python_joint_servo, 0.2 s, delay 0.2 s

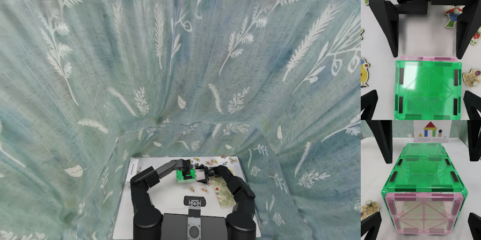R joints -38 23 54 -52 7 65 -44, 410 -63 51, -11 97 -22, 99 11 0, 99. L joints 46 -23 -65 86 49 -28 -65, 411 -2 105, 7 -42 -90, -99 -13 -1, 99. Camera -60 57 1300, 65 3 -76, 5 -100 0
right.servo_j([-0.671, 0.410, 0.941, -0.905, 0.122, 1.133, -0.773])
right.gripper.move(0.099)
left.servo_j([0.801, -0.397, -1.142, 1.504, 0.861, -0.486, -1.136])
left.gripper.move(0.099)

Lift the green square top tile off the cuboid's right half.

right.servo_j([-0.671, 0.404, 0.941, -0.905, 0.117, 1.133, -0.771])
left.servo_j([0.790, -0.387, -1.145, 1.491, 0.859, -0.498, -1.133])
